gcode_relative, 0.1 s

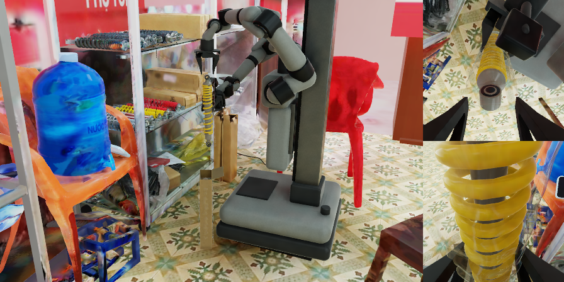R 296 83 588, -2 96 -27, 100 2 -1, 45. L 298 83 753, 0 1 -100, -87 -49 0, 47. Camera -362 1679 1071, 35 -87 -34, -93 -37 0

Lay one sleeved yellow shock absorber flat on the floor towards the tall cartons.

T1 G91 G1 X0.5 Y-0.4 Z-0.2 A0.0 B0.0 C0.0 S0.0
T2 G91 G1 X0.1 Y-0.6 Z0.9 A0.0 B0.0 C0.0 S47.9
